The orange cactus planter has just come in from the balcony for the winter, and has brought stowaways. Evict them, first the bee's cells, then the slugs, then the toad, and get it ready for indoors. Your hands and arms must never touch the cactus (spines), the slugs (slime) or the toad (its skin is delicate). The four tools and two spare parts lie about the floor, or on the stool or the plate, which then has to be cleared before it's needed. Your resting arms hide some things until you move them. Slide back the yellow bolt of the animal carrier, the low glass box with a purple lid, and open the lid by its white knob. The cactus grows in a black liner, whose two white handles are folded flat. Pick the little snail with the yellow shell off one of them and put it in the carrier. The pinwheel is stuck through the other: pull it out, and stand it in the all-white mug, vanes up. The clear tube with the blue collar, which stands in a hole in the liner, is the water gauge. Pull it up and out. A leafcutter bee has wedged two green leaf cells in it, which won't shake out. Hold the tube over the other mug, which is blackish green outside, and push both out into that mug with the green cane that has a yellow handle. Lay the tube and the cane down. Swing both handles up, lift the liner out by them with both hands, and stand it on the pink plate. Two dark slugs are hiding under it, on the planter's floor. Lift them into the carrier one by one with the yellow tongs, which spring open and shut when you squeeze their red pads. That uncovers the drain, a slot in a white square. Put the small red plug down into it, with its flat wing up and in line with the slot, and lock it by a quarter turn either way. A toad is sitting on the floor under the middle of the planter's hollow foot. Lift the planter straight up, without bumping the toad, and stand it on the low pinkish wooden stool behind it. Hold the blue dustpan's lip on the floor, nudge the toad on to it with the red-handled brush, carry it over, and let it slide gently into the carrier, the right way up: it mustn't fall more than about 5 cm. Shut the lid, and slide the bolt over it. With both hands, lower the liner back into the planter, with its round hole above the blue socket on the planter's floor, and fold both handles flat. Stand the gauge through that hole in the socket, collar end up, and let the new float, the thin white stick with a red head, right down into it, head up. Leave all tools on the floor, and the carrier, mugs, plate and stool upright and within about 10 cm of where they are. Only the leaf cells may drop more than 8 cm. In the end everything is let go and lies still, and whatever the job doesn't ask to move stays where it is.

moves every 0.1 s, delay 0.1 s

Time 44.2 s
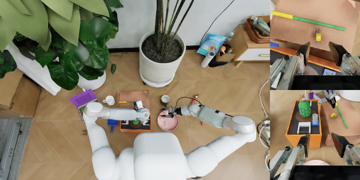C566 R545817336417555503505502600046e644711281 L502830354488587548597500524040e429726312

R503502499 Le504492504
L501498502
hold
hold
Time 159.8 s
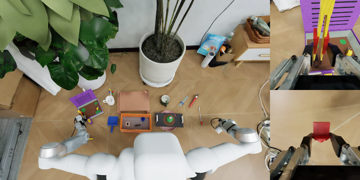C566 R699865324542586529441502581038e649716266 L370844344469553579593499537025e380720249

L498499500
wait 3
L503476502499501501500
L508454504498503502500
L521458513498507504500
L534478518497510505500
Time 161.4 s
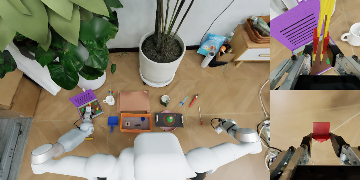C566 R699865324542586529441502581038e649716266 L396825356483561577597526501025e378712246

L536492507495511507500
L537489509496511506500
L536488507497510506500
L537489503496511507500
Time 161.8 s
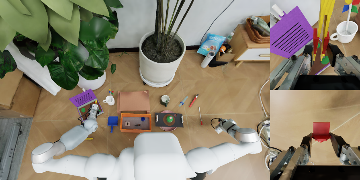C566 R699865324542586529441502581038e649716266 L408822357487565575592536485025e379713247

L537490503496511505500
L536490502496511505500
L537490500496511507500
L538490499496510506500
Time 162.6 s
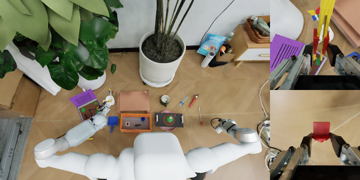C566 R699865324542586529441502581038e649716266 L434816356496574567575547453025e380715253

L540490497495513498500
L537489499496512498500
L537489499496512496500
L539490496495513494500
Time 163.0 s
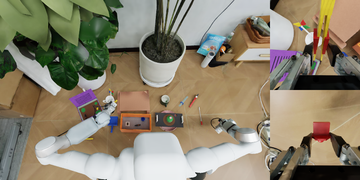C566 R699865324542586529441502581038e649716266 L449813354510579561567540437025e380715256

L532490497496511495500
L532492495496511495500
L535493492496512494500
L532493493496511495500
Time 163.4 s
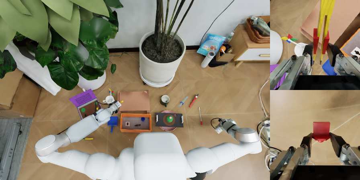C566 R699865324542586529441502581038e649716266 L462810352527581552558530424025e381714258

L530495491496511495500
L532495489495512495500
L529497488495510495500e503494513
L529497487496510495500e504494513
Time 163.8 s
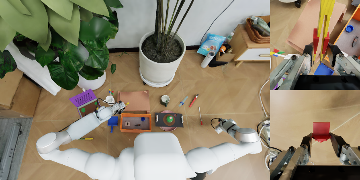C566 R699865324542586529441502581038e649716266 L475808347540582541547520414025e382714262

L529499482495512495500
L527499484495511495500
L526499485496511495500
L526500483496511495500
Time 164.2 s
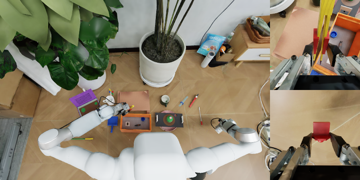C566 R699865324542586529441502581038e649716266 L486808340552581528534511406025e383713267

L525500483496510495500
L515500491497506497500
L512500494498505498500
L513500493498506498500
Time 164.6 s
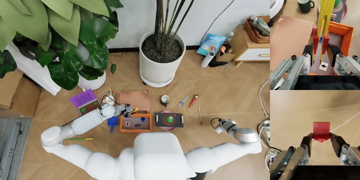C566 R699865324542586529441502581038e649716266 L493808335558579518524505403025e385714270

L513500492498506497500
L510500494498504498500
L507501496499503499500
L508500495499503499500
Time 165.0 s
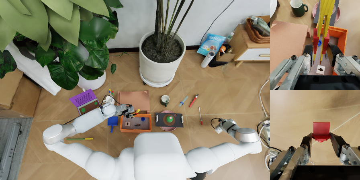C566 R699865324542586529441502581038e649716266 L498808332562578512518501402025e386714273

L507500496499503499500
L507500496499503499500
L507500496499503499500
L505500497
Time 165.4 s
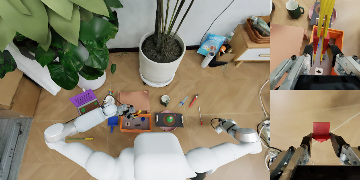C566 R699865324542586529441502581038e649716266 L500808330563577509514499401025e387715274

L503500500
hold
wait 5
L501501491501500492500
L503503482502500484500
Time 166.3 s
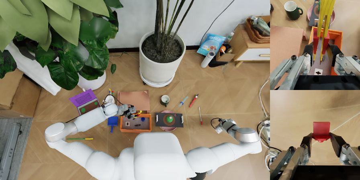C566 R699865324542586529441502581038e649716266 L502807330568573509512501401025e387716273

L498510474500499483500
L499510474500499483500
L498522482500499488500
L497536488499499494500
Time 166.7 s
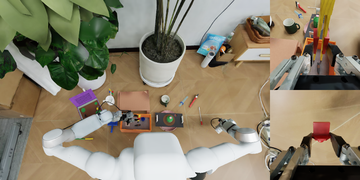C566 R699865324542586529441502581038e649716266 L503811321583555511513500401025e385719267

L498532493499500497500
L499531496
L499535499e508522504
L499539498e510524503
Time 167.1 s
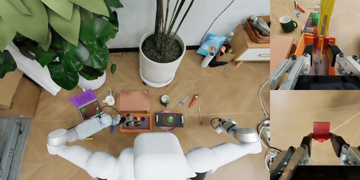C566 R699865324542586529441502581038e649716266 L503824320584553510512500401025e387726268

L498539499
L498538501
L498529500
L498520499
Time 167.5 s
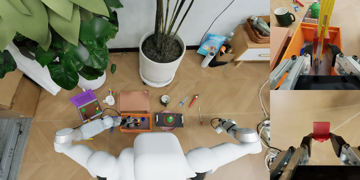C566 R699865324542586529441502581038e649716266 L503837320584553510512499401025e391733271

L499515499
L499510499
L499505499
L499501499500500500491
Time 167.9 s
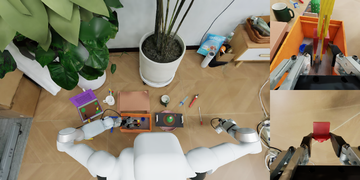C566 R699865324542586529441502581038e649716266 L503840320584553510512499401025e393736272

L499501499500500500491
L499501499500500500492
L499501499500499500494
L500501499500499500494
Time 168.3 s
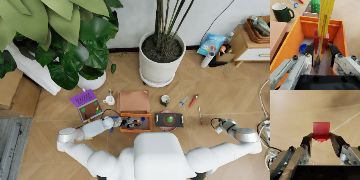C566 R699865324542586529441502581038e649716266 L503840320585552510513499401022e393736272

L500501499500500500494
L499493499500500500504
L499484499
L500466499
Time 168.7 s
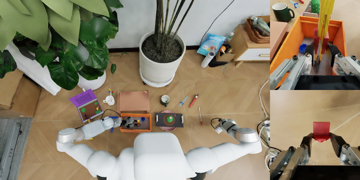C566 R699865324542586529441502581038e649716266 L502839319584553511513499401022e391734270

L501453501
L502445501
L503444500e485480479
L503443499e486481477
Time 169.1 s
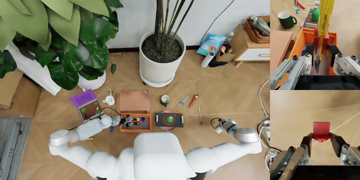C566 R699865324542586529441502581038e649716266 L502820319584554511513499401022e386726265

L503442500
L503464499
L503484500
L501498499
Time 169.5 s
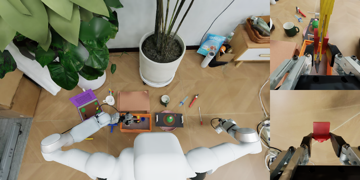C566 R699865324542586529441502581038e649716266 L503806320584552511513500401022e382720260

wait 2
L488499509498496498500
L477499519497492495500
L468502527498489494500
L476503518498492496500
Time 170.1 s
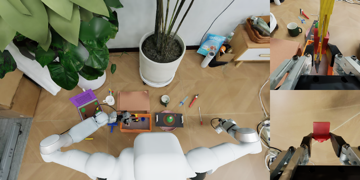C566 R699865324542586529441502581038e649716266 L497805325587547517521496402022e382720258

L477503517498493497500
L475500521498491495500
L468502526497489494500
L476503518498493496500
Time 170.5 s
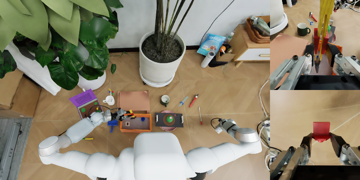C566 R699865324542586529441502581038e649716266 L487805333587541526532490406022e381719256

L476503518498493497500
L473501520498491495500
L467502524497489494500
L475503516498492496500
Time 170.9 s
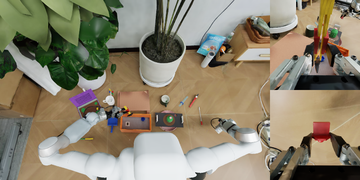C566 R699865324542586529441502581038e649716266 L478805341587535535542484411022e381720254

L475504515498493496500e500506494
L472503517498491495500e500507493
L465505521498489495500
L476503513498493496500
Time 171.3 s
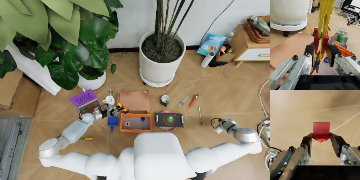C566 R699865324542586529441502581038e649716266 L468806347585530544551479417022e381722253

L474506512498493496500
L470505513498491494500
L463509514497490494500
L474507509498493496500
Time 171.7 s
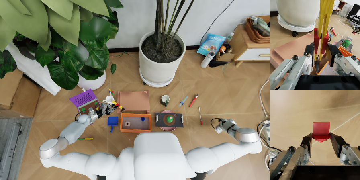C566 R699865324542586529441502581038e649716266 L456807352581525553558471424022e382723252

L475507509498493496500
L471506510497491494500
L463510511497489495500
L473508507498493497500
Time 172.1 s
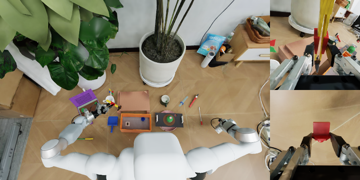C566 R699865324542586529441502581038e649716266 L445810356576521562565465433022e382725252

L475508506498493499500e501506494
L470507509498491500500e500505492
L463508510498490500500
L471506508498493500500
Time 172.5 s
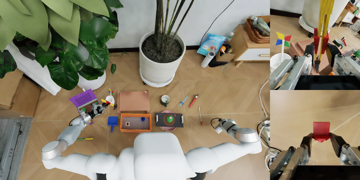C566 R699865324542586529441502581038e649716266 L434812359569522569571462441022e382726250

L472507507498492503500
L468507508498491506500
L464507509497490507500
L475505506498493505500
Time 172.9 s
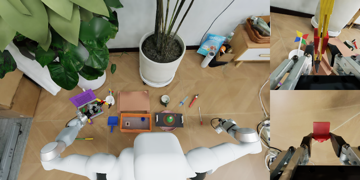C566 R699865324542586529441502581038e649716266 L421816363558529576581465452022e381725248

L477504506498493504500
L470506507498492505500
L464507508497490507500
L473505506498493505500
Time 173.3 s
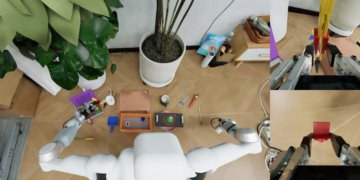C566 R699865324542586529441502581038e649716266 L410819366546535581588470463022e381723247

L475504503498494504500
L469507503498491506500
L461507503497489507500
L475504501498494504500
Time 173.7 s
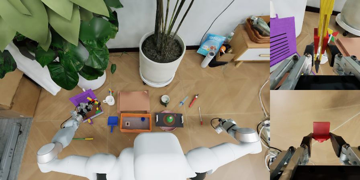C566 R699865324542586529441502581038e649716266 L397821367533541585594476475022e380722246

L476505499498494504500e499500493
L467507497498491506500e499500491
L461507495498489507500
L475505496498493505500
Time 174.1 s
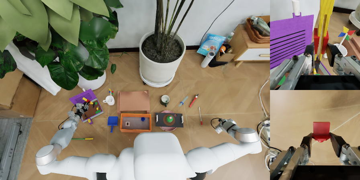C566 R699865324542586529441502581038e649716266 L385824366520546587598482487022e380721244

L477505495498494504500
L470507493497492505500
L463509490497490507500
L474506492498493505500
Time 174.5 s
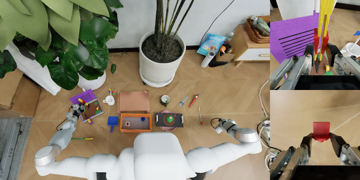C566 R699865324542586529441502581038e649716266 L374826364506549587599489499022e379720243

L477509491498493504500
L471512490497491505500
L467516488497491506500
L478511493498494504500
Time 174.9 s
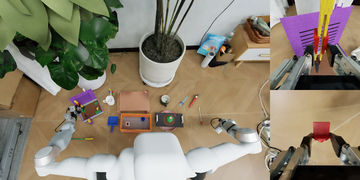C566 R699865324542586529441502581038e649716266 L363830361493552585599496510022e380721243

L491521496499498502500
L498531499
L498537497
L495528497e508524503
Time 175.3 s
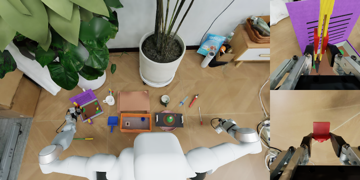C566 R699865324542586529441502581038e649716266 L362840360492553585599498511022e382727245

L494521497e508520501
L496518499
L498515499
L498507499
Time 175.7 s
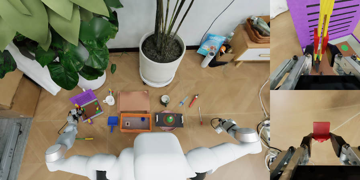C566 R699865324542586529441502581038e649716266 L361848360491553584599498512022e384734247

L497502499
L498500499500499501509
hold
hold
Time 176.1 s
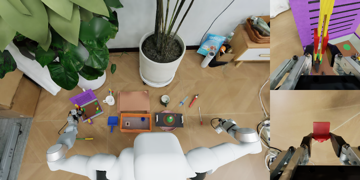C566 R699865324542586529441502581038e649716266 L360848360490553584599499513022e385735247

hold
hold
L500500500500500500514
hold
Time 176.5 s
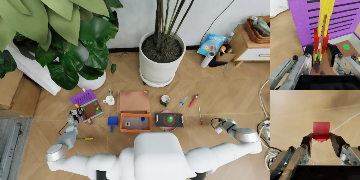C566 R699865324542586529441502581038e649716266 L360849360490553584599499513024e385735247

L500500500500500500496
L500500500500500500491
L500500500500500500492
hold
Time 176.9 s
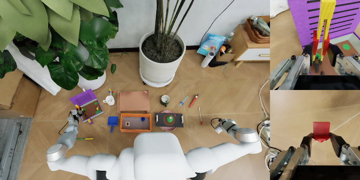C566 R699865324542586529441502581038e649716266 L360849360490553584599499513025e385735247

hold
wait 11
L500494500
L500489500
L499485500
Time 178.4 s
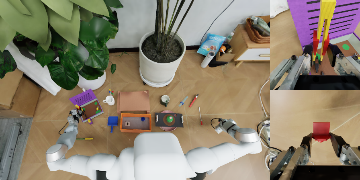C566 R699865324542586529441502581038e649716266 L360847359490553584599499513025e384734247

L500485501
L501490502
L501495502
L501499501
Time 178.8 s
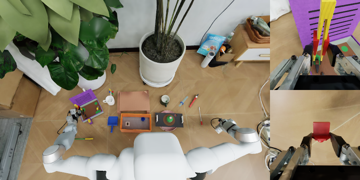C566 R699865324542586529441502581038e649716266 L360843359490553584599499513025e383730245

hold
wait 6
R487493504499501503490 L499485501499501500490
R475487509498502506490 L498470502498502500490
R468483515499502508490 L497459505499503500492
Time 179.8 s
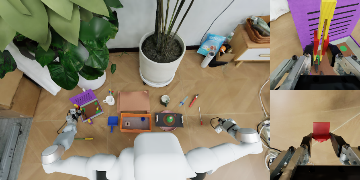C566 R695863324539588526442502582038e650714265 L359838359491555583599499512019e382727244

R477488512500501506490 L501472504
R477487510499501506490 L501483506498506500500
R473485509498502507490 L498488506495510501500
R468482515499503508490 L488482509495510502500
